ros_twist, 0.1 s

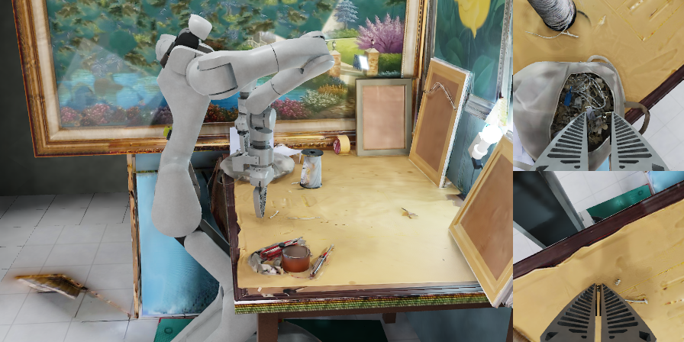R 44 37 29, 0 0 -100, 47 88 0, 5. L 51 443 102, 4 3 -100, -72 -69 -5, 39. Base. Camera -171 -1703 823, 11 93 -34, 99 -12 0

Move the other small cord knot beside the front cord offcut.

right_twist: {linear: {x: -0.012, y: -0.002, z: -0.024}, angular: {x: 0.00, y: 0.02, z: -0.02}}
right_gripper: {position: 0.005}
left_twist: {linear: {x: 0.000, y: 0.000, z: 0.000}, angular: {x: 0.00, y: 0.00, z: 0.00}}
left_gripper: {position: 0.039}
cmd_vel: {linear: {x: 0.000, y: 0.000}, angular: {z: 0.00}}
